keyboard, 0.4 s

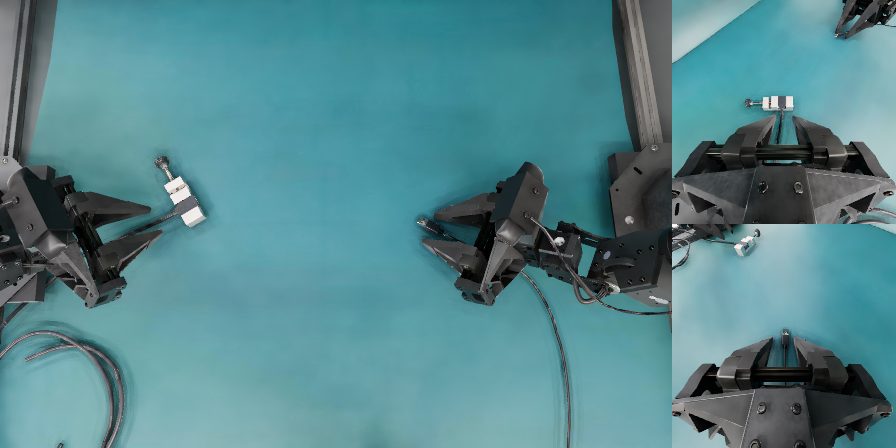R 135 659 126, -77 57 30, 45 14 88, 36. L -243 622 127, 70 59 42, 52 -1 -85, 29. Camera 674, 0 98 20, 100 0 0

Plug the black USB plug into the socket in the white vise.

R> a4 r5 s4 q1 j1 x1 L> x1
